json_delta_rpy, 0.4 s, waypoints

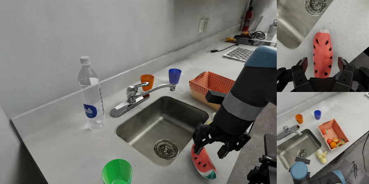R 313 94 74, 17 13 -98, -73 -65 -22, 64. Camera 250 454 457, 59 -62 -51, -73 -68 -1

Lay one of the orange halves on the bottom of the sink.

{"arm": {"position": {"x": -3.0, "y": -3.7, "z": 24.3}, "rotation": {"roll": -0.1, "pitch": -0.1, "yaw": -0.1}}}
